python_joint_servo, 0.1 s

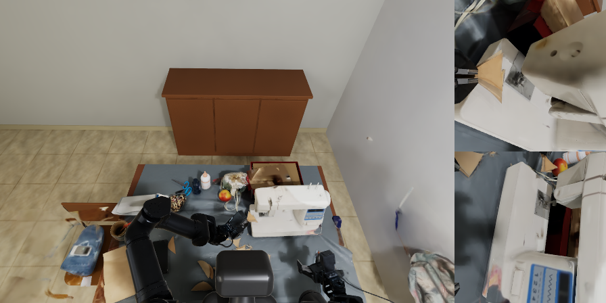R joints 53 -8 -40 -161 -20 53 32, 259 -324 166, 79 22 -57, 27 -96 0, 107. L joints 86 153 48 -113 90 -5 32, 436 -55 116, 54 -62 -57, -80 -59 -11, 5. Camera -80 44 1269, 65 0 -76, 1 -100 1
right.servo_j([0.928, -0.139, -0.704, -2.816, -0.347, 0.917, 0.555])
right.gripper.move(0.107)
left.servo_j([1.497, 2.662, 0.835, -1.970, 1.573, -0.092, 0.558])
left.gripper.move(0.005)

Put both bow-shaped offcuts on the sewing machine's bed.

left.servo_j([1.627, 2.752, 0.961, -1.948, 1.637, -0.096, 0.769])
left.gripper.move(0.000)
